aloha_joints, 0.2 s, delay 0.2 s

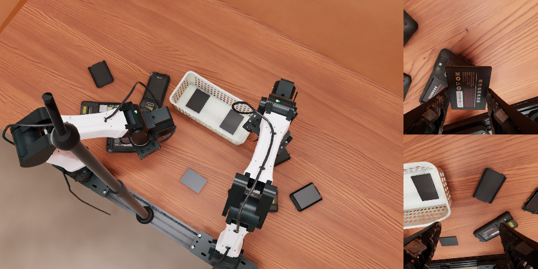R joints 12 109 93 -76 0 21, 347 -179 145, -1 0 -100, -18 -98 0, 76. L joints -38 79 43 -54 0 -10, 164 123 69, 2 -2 -100, -46 -89 1, 52. Camera -54 -205 1394, 24 15 -96, 52 -85 0
[-0.657, 1.371, 0.759, -0.943, 0.000, -0.179, 0.54, 0.204, 1.904, 1.631, -1.319, -0.009, 0.373, 0.79]

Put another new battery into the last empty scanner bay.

[-0.323, 1.339, 0.780, -0.949, -0.005, 0.334, 0.46, 0.023, 1.778, 1.515, -1.282, -0.005, 0.271, 0.79]
